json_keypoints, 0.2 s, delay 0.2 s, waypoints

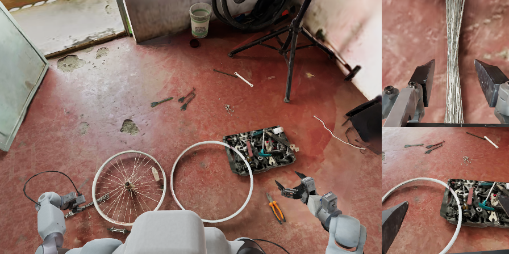R 298 -459 524, 76 31 -57, 36 -93 -1, 101. L 265 620 28, 7 -15 -99, -90 -43 0, 45. Camera 52 -48 1488, 46 -1 -89, -2 -100 0
{"right": {"points": [205.9, -495.9, 591.7, 275.5, -402.5, 524.5, 319.8, -515.5, 522.8]}, "left": {"points": [256.9, 638.7, 146.7, 235.9, 606.4, 28.6, 294.3, 633.9, 28.3]}}

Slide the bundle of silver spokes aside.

{"left": {"points": [257.3, 638.3, 135.5, 236.9, 605.0, 17.6, 294.7, 633.3, 17.2]}}
